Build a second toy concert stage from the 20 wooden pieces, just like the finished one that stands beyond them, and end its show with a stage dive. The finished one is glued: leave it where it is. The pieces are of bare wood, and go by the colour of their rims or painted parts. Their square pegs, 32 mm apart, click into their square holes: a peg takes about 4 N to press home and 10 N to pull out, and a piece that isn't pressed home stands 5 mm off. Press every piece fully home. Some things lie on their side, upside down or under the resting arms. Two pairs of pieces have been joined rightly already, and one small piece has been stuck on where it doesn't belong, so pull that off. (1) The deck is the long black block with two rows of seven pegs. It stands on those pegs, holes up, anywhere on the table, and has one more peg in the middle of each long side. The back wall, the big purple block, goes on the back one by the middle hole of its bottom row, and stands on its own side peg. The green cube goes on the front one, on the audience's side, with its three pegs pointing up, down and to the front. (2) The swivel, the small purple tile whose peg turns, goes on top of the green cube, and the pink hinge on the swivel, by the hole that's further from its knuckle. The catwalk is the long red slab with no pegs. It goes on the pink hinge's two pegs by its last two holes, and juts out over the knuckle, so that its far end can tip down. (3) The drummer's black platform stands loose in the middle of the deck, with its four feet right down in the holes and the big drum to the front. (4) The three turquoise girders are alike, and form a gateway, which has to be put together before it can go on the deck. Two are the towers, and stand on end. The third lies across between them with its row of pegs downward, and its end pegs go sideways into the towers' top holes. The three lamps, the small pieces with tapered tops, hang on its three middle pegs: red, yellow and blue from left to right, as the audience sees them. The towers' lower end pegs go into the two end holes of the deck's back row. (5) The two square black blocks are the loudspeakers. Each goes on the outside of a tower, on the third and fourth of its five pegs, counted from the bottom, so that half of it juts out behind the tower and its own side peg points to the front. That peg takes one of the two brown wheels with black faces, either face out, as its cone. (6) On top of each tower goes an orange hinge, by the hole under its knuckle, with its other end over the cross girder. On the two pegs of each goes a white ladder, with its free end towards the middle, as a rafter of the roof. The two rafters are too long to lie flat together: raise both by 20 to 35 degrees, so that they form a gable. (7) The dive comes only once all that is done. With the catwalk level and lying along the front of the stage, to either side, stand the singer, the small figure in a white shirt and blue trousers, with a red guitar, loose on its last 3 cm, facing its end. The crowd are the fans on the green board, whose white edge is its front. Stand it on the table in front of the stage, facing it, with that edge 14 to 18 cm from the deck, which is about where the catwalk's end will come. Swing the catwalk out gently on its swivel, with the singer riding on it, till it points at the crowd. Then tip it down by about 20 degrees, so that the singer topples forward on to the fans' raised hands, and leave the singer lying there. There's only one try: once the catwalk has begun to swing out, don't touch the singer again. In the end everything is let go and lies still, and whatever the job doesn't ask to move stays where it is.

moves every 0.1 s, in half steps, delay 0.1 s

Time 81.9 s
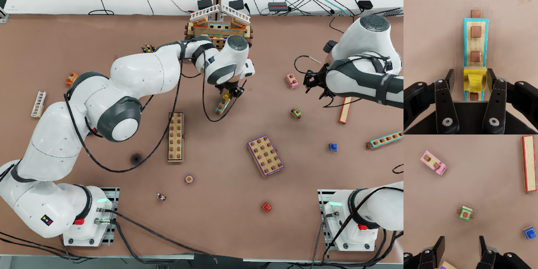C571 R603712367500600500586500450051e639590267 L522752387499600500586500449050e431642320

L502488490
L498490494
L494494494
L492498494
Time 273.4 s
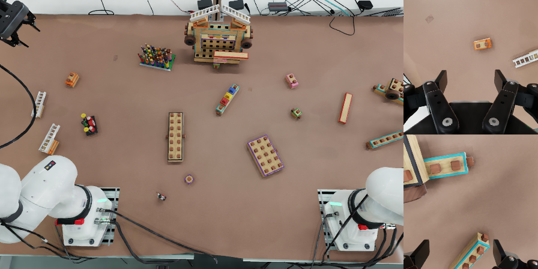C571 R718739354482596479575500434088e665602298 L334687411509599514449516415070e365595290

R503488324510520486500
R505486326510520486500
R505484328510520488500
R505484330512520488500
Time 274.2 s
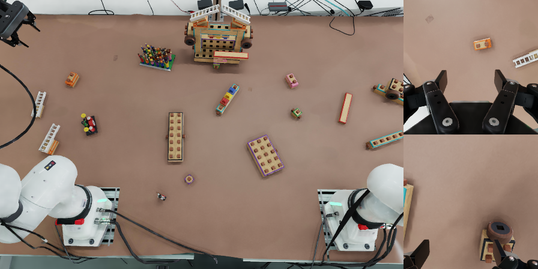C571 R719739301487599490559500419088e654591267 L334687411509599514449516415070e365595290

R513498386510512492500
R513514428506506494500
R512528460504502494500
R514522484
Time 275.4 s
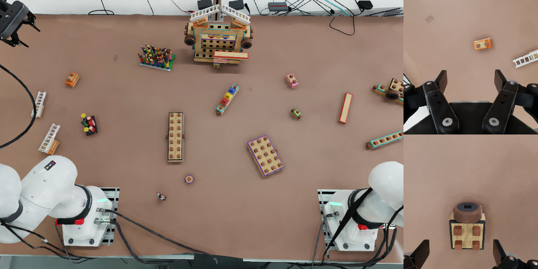C571 R719743286490599496554502416088e651590259 L334687411509599514449516415070e365595290

R510502498
hold
hold
hold
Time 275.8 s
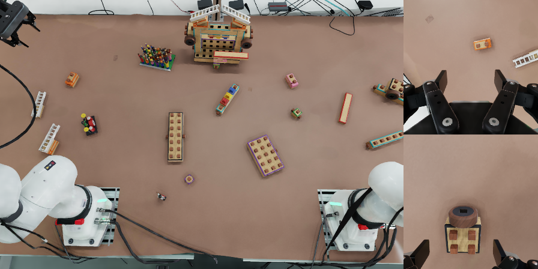C571 R721743286490599495555501417088e653590261 L334687411509599514449516415070e365595290

R496498500
R496496502
R496496502
R496496502
R496496502
R496496502
R496496502
R494512500
R492526500
R490544498
R490562498
R490568498
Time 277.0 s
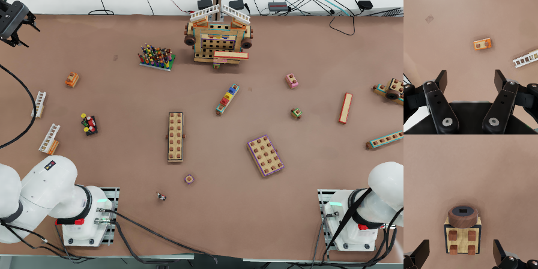C571 R720745286491599495555501417088e654591262 L334687411509599514449516415070e365595290

R492568496
R496558494
R498548494
R500534496
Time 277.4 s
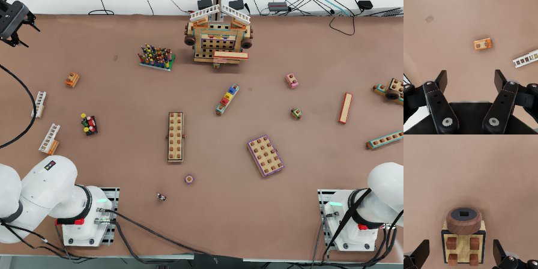C571 R718753286490599495555501416088e659592268 L334687411509599514449516415070e365595290

R502522500
R504516502
R504512504
R504512502
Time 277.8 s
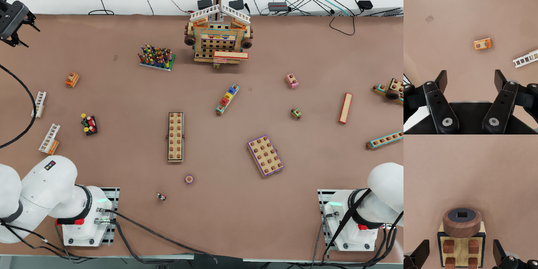C571 R718755285490599494555501416088e662593271 L334687411509599514449516415070e365595290

R504512502
R502512502
R500510500
R500506500
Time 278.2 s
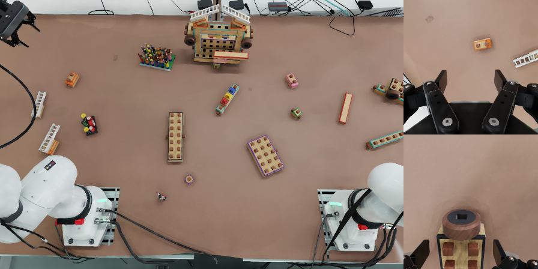C571 R719755285490599495555501416088e662593272 L334687411509599514449516415070e365595290

hold
hold
R504498502
R502498502
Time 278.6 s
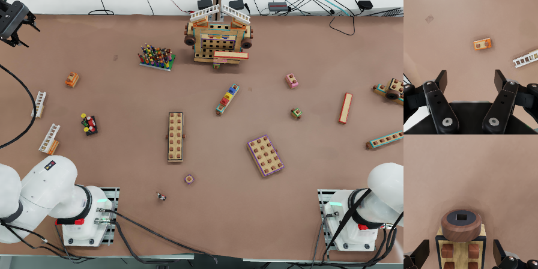C571 R718756285490599495555501416088e663593273 L334687411509599514449516415070e365595290

hold
hold
hold
R500498500500502500460
R500498500500502500460
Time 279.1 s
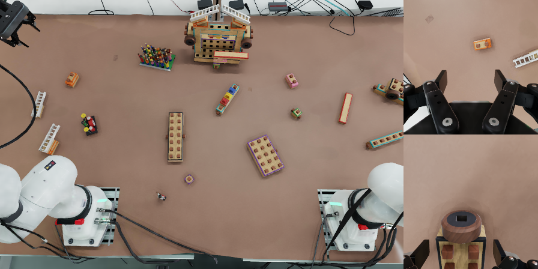C571 R719756285490599495555501416088e663593273 L334687411509599514449516415070e365595290

R500498500500502500460
R500498500500502500460
R500498500500502500460
R500498500500502500460
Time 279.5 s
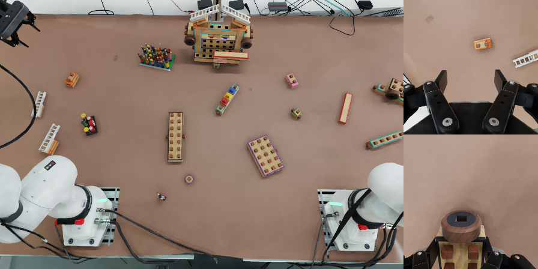C571 R719756285490599495555501416064e663593273 L334687411509599514449516415070e365595290

R500498500500502500460
hold
hold
hold
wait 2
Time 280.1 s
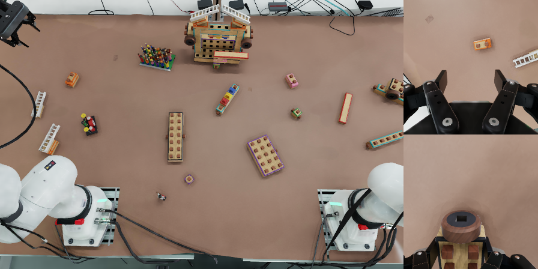C571 R719756285490599495554501416064e663593273 L334687411509599514449516415070e365595290

hold
hold
hold
R498472500
R496446502
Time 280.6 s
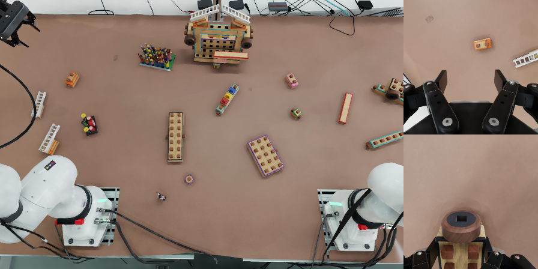C571 R719756285490599495554501416064e662593272 L334687411509599514449516415070e365595290

R488410518500486498490
R480378532504472496490
R464386558508450494490
R449404578510434492490
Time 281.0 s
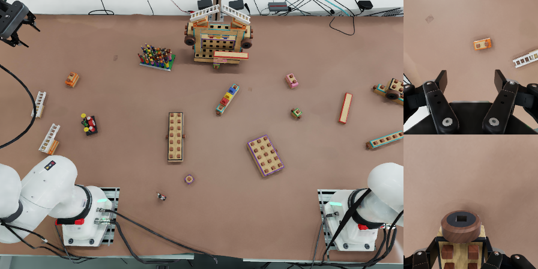C571 R718745289490599491563499422064e655591264 L334687411509599514449516415070e365595290

R435438587508422492490
R427468589504414492490
R425486587500410494490
R429496585496410494490
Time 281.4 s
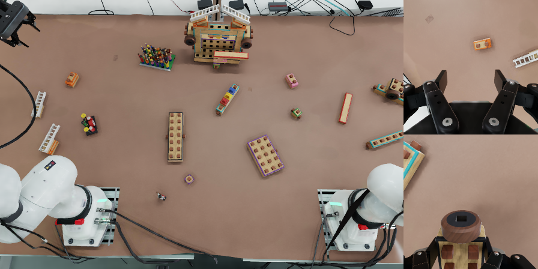C571 R712737301496600491584498446064e645590255 L334687411509599514449516415070e365595290

R435496587496410494490
R437496591494410494490
R439496594494412496490
R441498594492414496490
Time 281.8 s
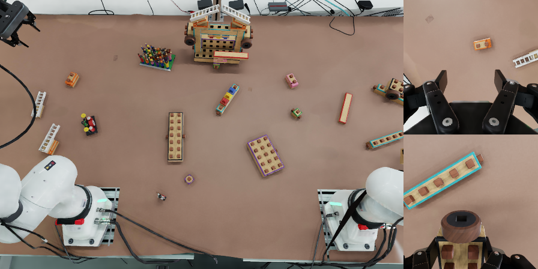C571 R701737315502599488599496486064e645590256 L334687411509599514449516415070e365595290

R449508588492422496490
R459518580490432496490
R480538556490452498490
R496554534492468498490
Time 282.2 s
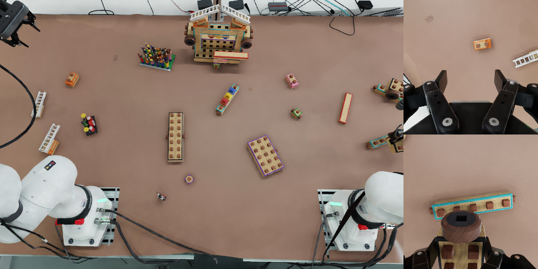C571 R692736327508599488598495521064e645590260 L334687411509599514449516415070e365595290

R508550518494480498490
R512538508496486498490
R512522506496488498490
R512510508498490498490
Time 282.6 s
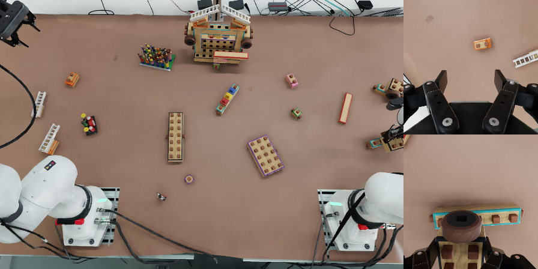C571 R691742330508599486596496527064e648590267 L334687411509599514449516415070e365595290

R510504508500490498490
R508504506500490498490
R506506504500492498490
R504506502
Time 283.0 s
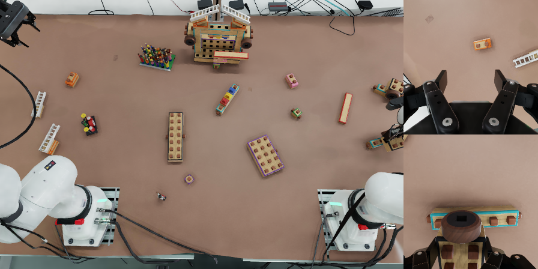C571 R692742330509599486595495530064e648590269 L334687411509599514449516415070e365595290

R502506500
R500504500
hold
hold
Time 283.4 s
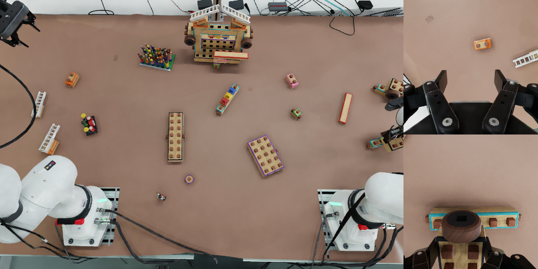C571 R692743330510598486595495532064e649590270 L334687411509599514449516415070e365595290

hold
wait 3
R500506498
R500512498500498498490
R500518498
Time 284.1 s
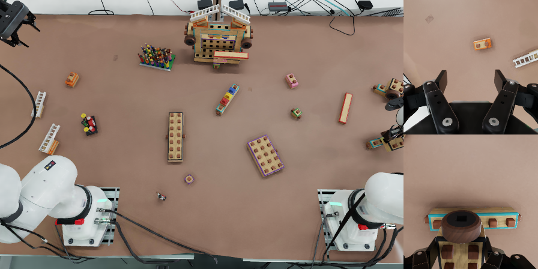C571 R692743331510598486595495532064e649590270 L334687411509599514449516415070e365595290

R498524496
R496524496
R496522494
R498516496
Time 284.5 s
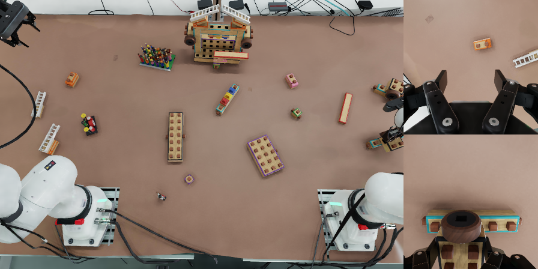C571 R692746331511598486594495534064e650591273 L334687411509599514449516415070e365595290

R498510496
R498506496
R498504498
R498504498
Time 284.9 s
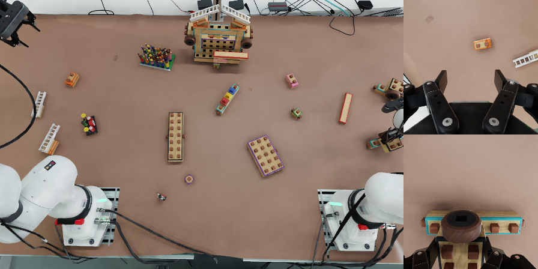C571 R692747331511598486594495535064e650591274 L334687411509599514449516415070e365595290

R498504498
R498504498
R498504496
R498504496
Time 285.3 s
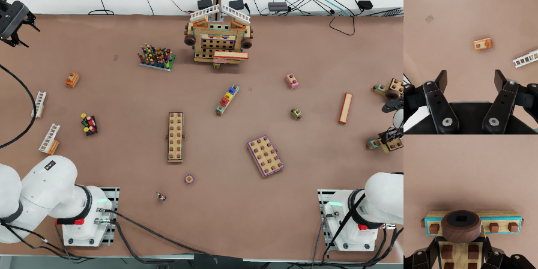C571 R692747331511598486594494533064e650591274 L334687411509599514449516415070e365595290

R498504496
R498504496
R498504496
R498504496
R498504496
R498504496
R498504498
R498504498
R500504500
R500504502
R502504506
R504506508
R504506510
R506506512
R506506514
R508506516
R510506518
R510506520
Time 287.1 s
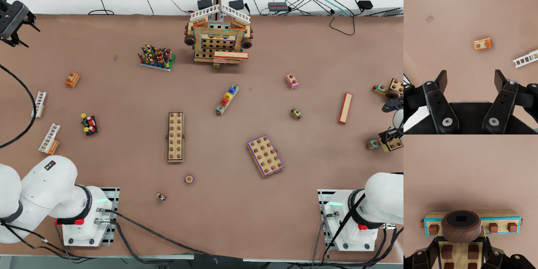C571 R693747331511598486594494533064e651591275 L334687411509599514449516415070e365595290

R508506518
R506504514
R506500512
R504496512
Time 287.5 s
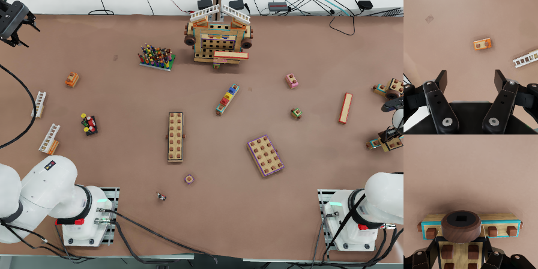C571 R693748332511598486594494533064e651591277 L334687411509599514449516415070e365595290

R504496510
R504496510
R502496508
R498496504
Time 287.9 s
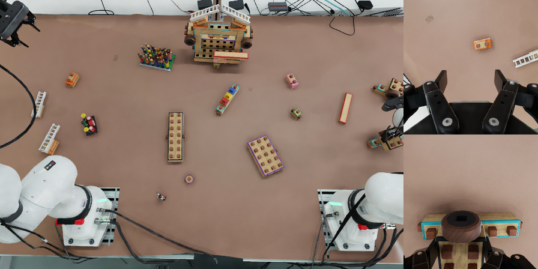C571 R694748333512598486594493533064e651592277 L334687411509599514449516415070e365595290

R496496502
R494496500
R494496498
R496498496
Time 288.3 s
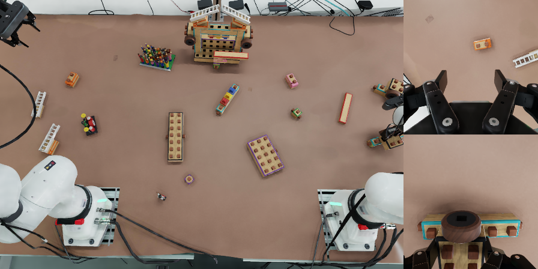C571 R694748334511598486595494532064e651592278 L334687411509599514449516415070e365595290

R498498496
R498498496
R498498498
R498498498
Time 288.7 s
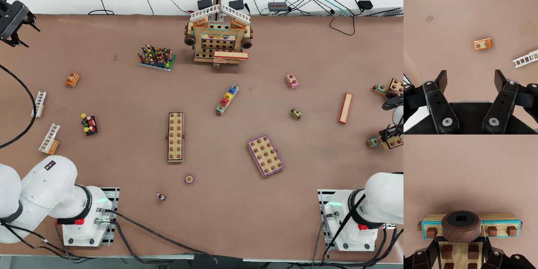C571 R694748334511598486594494533064e651592278 L334687411509599514449516415070e365595290

R498498498
R498498500494500502490
R500500502490500502490
R500500504486500504490
R502502508484500504490
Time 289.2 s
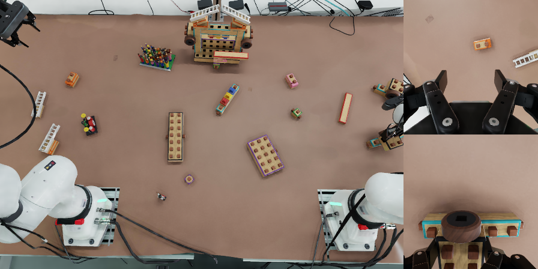C571 R693748333510598483594496533064e651592278 L334687411509599514449516415070e365595290

R502510506486500502490
R504516504488500502490
R504520500492500500490
R502520496
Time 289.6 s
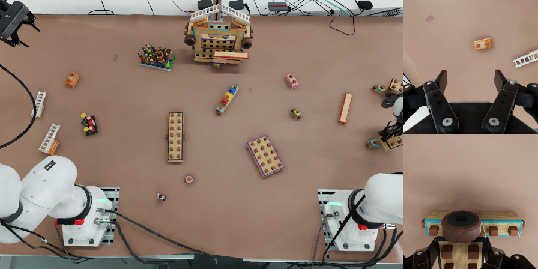C571 R693747333508597477594500533064e651592280 L334687411509599514449516415070e365595290

R502522494
R500524492
R500524492494500500490
R500524492490500498490
R500524492492500494490
R500524492496500490490
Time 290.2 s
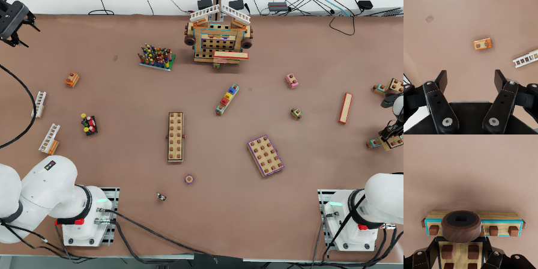C571 R693747333508597475594501533064e651592281 L334687411509599514449516415070e365595290

R500524492504500492490
R502524490510502496490
R502526490508502504490
R502526488506502510490
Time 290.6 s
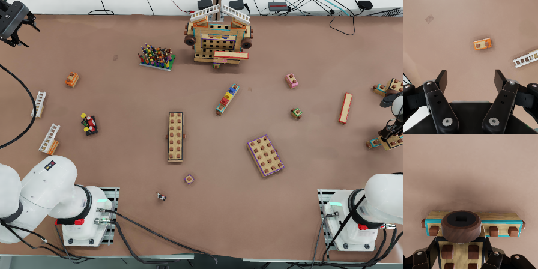C571 R693747333509597476594500533064e651592281 L334687411509599514449516415070e365595290

R502526488500502512490
R502526490492500508490
R500526490486500500490
R500526490484500492490
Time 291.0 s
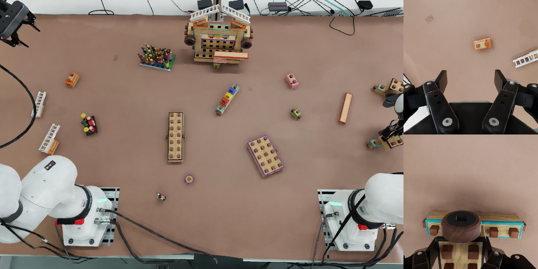C571 R693747333505597477594503533064e652592281 L334687411509599514449516415070e365595290

R500526492490502488490
R500526490498502486490
R502526490500500490490
R502526490504500498490
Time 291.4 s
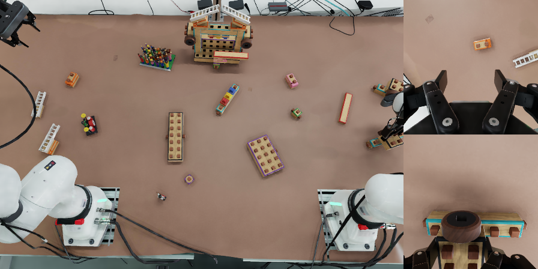C571 R693747333507596473594502533064e652593282 L334687411509599514449516415070e365595290

R506524496
R510524502
R510522502
R510520502
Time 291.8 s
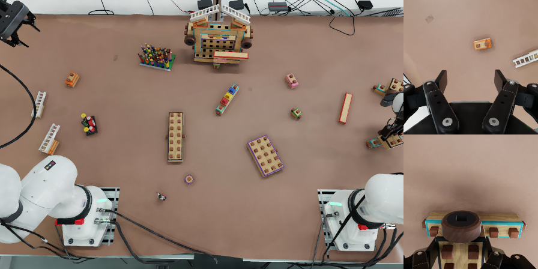C571 R693747334508596474594501533064e652593282 L334687411509599514449516415070e365595290

R510520502
R510520502
R510520502
R510520502
R510520502
R510520498
R510518496
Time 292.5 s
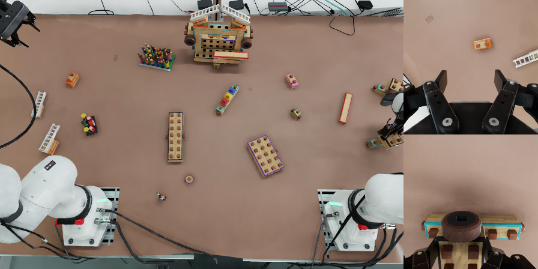C571 R693747334508597475594501533064e652593283 L334687411509599514449516415070e365595290

R510518496
R510518496
R510518496
R510518496
R510518496
R510518496
R504510496512500498490
R498504498522500498490
R498496496528500498490
R500488490528500496490
